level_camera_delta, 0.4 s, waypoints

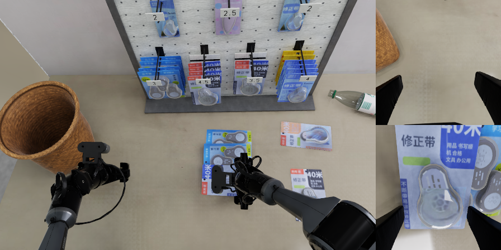R 75 891 281, -1 96 29, 7 -29 95, 88. L -322 783 304, 3 84 55, 100 0 -6, 99. Camera 927, -9 87 48, 99 11 0

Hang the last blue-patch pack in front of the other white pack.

R504505500498501499501 L500500500500500500501
